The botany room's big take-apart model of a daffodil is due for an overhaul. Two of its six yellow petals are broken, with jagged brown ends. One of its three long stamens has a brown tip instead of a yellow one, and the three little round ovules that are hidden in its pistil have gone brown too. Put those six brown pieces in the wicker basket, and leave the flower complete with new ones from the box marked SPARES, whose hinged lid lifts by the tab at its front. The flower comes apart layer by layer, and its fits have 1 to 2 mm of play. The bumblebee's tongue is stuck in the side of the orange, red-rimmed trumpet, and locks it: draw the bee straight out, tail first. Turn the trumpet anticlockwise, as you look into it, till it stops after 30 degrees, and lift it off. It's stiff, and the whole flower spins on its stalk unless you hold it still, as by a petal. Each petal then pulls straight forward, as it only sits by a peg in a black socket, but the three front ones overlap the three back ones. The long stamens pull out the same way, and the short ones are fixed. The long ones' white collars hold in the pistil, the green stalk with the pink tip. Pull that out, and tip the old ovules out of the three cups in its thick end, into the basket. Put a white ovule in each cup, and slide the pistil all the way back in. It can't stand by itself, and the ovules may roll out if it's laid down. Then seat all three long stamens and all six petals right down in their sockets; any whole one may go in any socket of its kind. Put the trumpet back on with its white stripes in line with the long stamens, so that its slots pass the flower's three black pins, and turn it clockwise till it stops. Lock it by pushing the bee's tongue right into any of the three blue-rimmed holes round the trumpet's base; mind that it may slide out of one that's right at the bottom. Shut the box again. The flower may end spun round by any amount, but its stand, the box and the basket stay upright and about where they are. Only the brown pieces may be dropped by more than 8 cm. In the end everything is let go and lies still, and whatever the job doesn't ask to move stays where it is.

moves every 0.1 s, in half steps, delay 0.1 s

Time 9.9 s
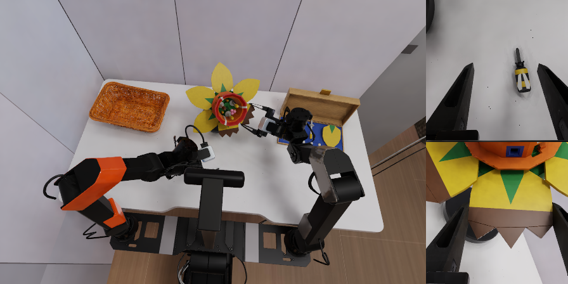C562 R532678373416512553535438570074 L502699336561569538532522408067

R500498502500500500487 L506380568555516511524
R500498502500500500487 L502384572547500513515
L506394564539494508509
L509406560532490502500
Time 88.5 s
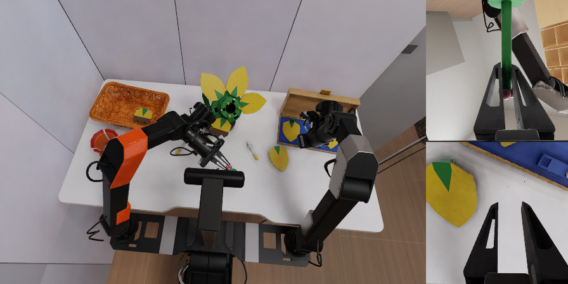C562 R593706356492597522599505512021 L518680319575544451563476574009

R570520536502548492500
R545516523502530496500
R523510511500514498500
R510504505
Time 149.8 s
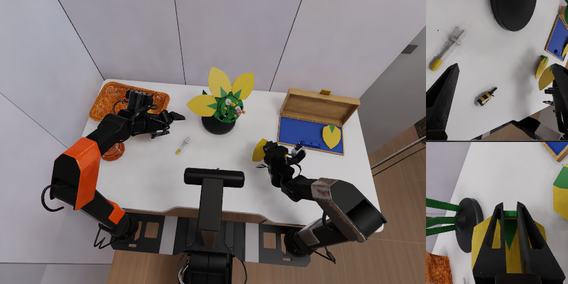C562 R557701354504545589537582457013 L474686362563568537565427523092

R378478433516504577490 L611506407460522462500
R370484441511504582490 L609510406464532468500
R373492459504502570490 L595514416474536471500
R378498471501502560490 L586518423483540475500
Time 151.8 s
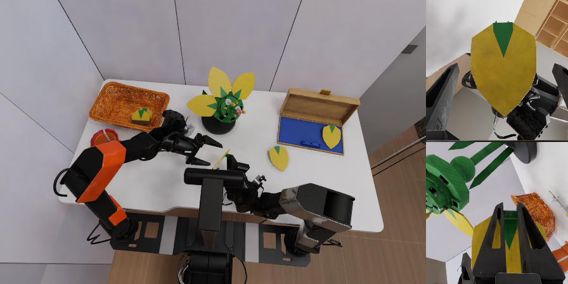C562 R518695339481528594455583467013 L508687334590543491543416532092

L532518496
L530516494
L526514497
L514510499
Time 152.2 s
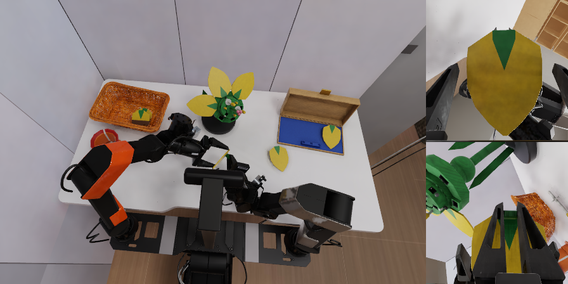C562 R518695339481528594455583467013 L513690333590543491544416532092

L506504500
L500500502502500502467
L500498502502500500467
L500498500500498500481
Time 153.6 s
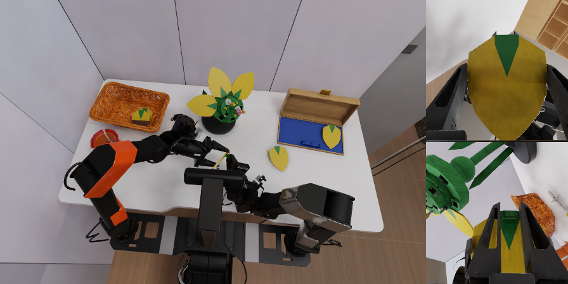C562 R518695339481528594455583467025 L514691333589544491545417532074

hold
hold
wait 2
R505494482
R508488465
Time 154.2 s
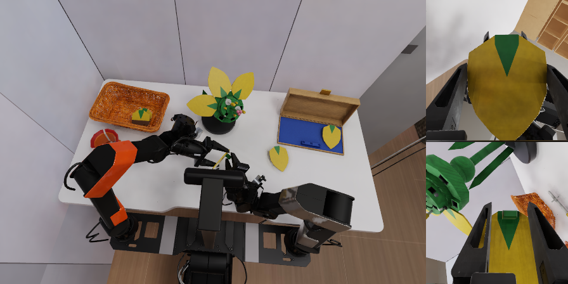C562 R518695338482528594455583467033 L514691333589544491545417532074

R507482454
R509476453
R504482470
R499488490
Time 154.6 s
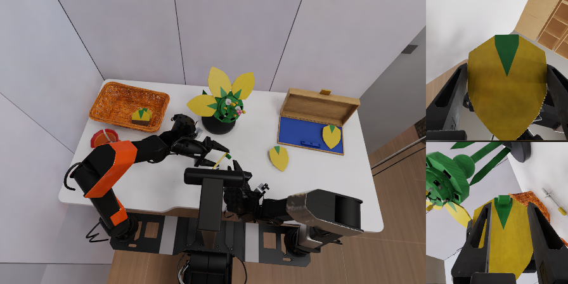C562 R520694331482529594456584466033 L514691333589544491545417532074

R500494498
R500496498
R500496500
R500496500
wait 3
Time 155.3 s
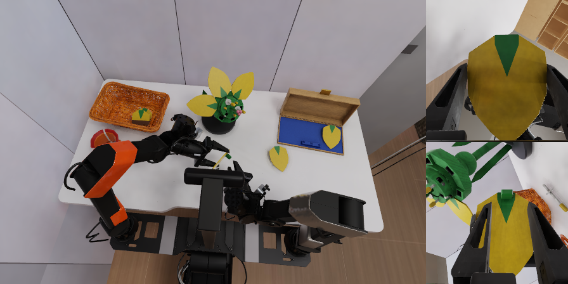C562 R520692330482528594456583467033 L514691333589544491545417532074

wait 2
R510506503499496488505 L494498502512498501490
R520510507499490474505 L488498503524498505490
R543518518497480448516 L474492501545496509490
R564524524498474428514 L464486504561494515490
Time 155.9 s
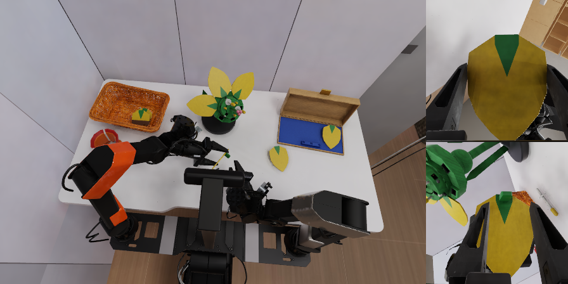C562 R521693330480530593465587465038 L513692334588547495546415526074

R578526528500470422519 L456478501565496518490
R580526527497468420513 L454476499567496520490
R586526529497466420520 L452474501567498522490
R586526529497464420514 L452476499566498526490
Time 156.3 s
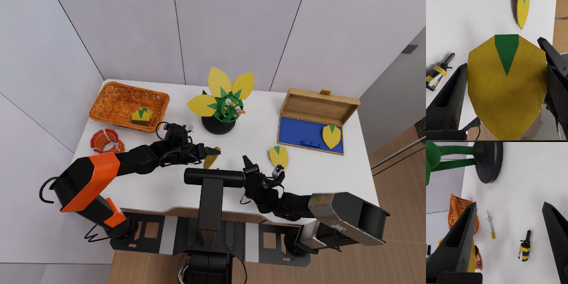C562 R535700336479545587536586464065 L504691337578557527561423485074

R590526529498464424517 L452474503564498530490
R590526529498464426512 L452474501560498533490
R590528529498464428509 L452474503558498535490
R588530527496462430500 L450474501558498539490
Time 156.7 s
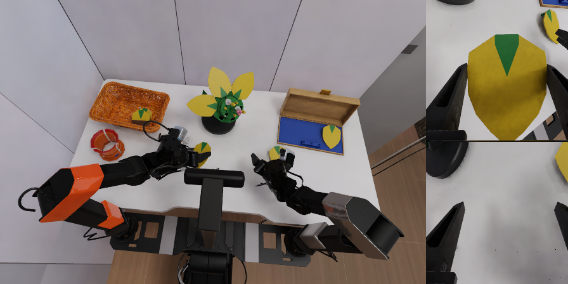C562 R551706341483557580586548483086 L494688340562556555578455458074

R588532527492462436500 L448474501555496543490
R586532529491462444500 L450474501551494543490
R566524524492474464500 L450474501547494547490
R549520517493486480500 L448476501545492549490
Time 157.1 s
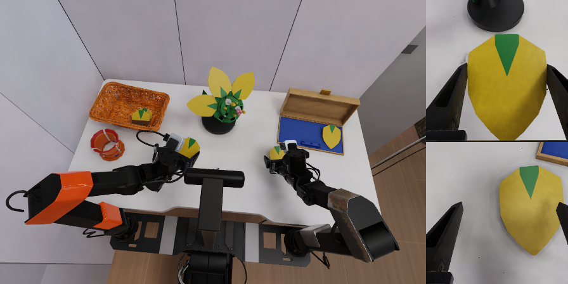C562 R566711346487566574599507512089 L483683341541548578588503453074

R525514509495492490500 L450476499541490548490
R510508503 L452476499537488548490
R502504500 L466482498526490535490
L478490497515494521490
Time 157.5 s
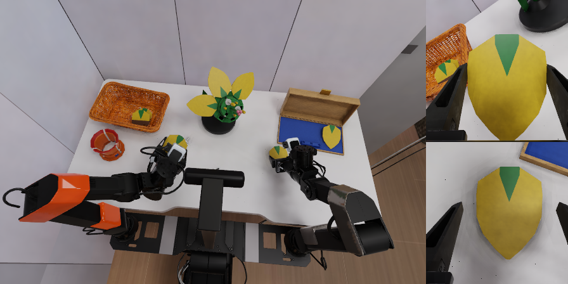C562 R571712348487568572599500517089 L472679342518534592582546467074

L490496499507498510490
L496498500
hold
hold
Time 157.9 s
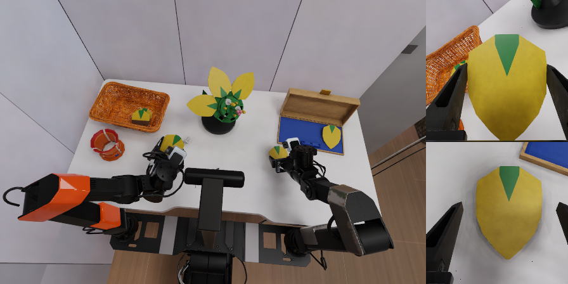C562 R571712348487569572599500517089 L471678342515531594580553470074

hold
R500516506
R499532512
R499544510
R500546506
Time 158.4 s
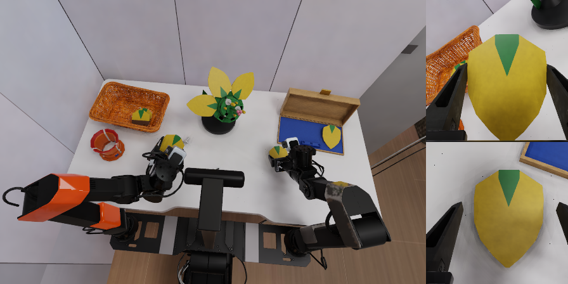C562 R571714350487567573599500517089 L471678342515531594580553470074

R500530502
R502516498
R500504498498502498471
R500500500500502498471
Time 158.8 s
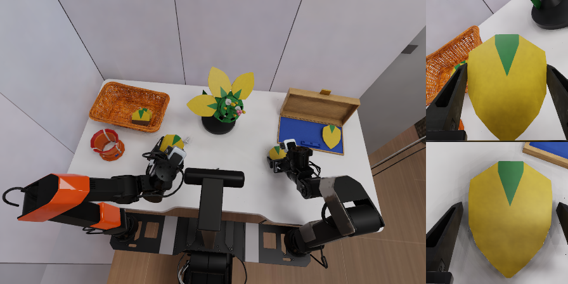C562 R571720350488569571599500517083 L471678342515531594580553470074

R500500500500500500484
R498500500500500500487
R500500500500500500487
R498500500500500500487
R498482500
R498464500
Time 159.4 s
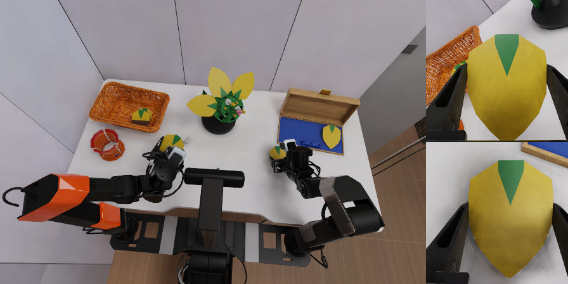C562 R571720350488570571599500516074 L471678342515531594580553470074

R498454500
R498446502506500502490
R498464502
R500480502
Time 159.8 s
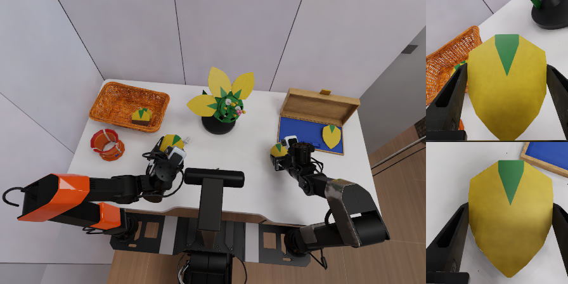C562 R571714350488570570599500517074 L471678342515531594580553470074

R500494500
hold
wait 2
R488490503506496500490
R476482505510492499490
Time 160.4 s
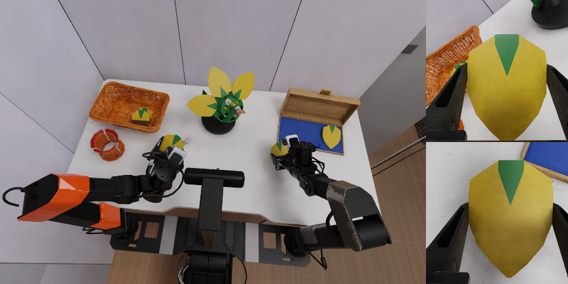C562 R570712350488569571599500517074 L471678342515531594580553470074

R447462511522484501490
R425448514530478500490
R403436518538472502490
R393432518542472502490
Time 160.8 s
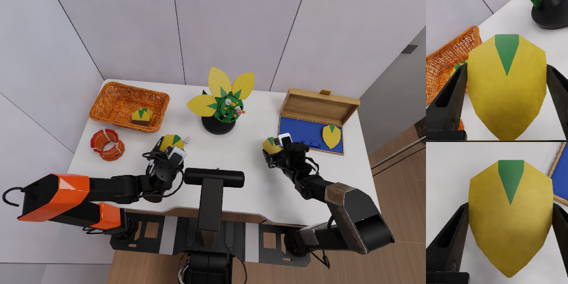C562 R561706353481559578597497525074 L471678342515531594580553470074

R389430516540474506490
R389436514536478506490
R401442514533484508490
R409448513529486508490
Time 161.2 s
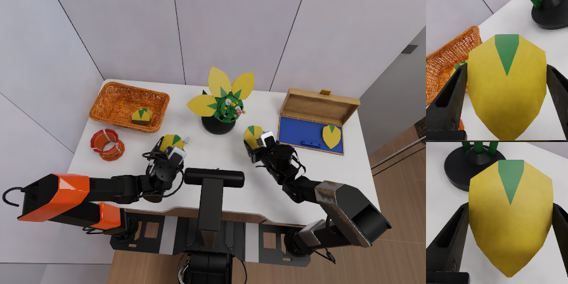C562 R538688356464530588591491540074 L471678342515531594580553470074

R436468510520490505490
R456482507512494503490
R478498505
R490500503
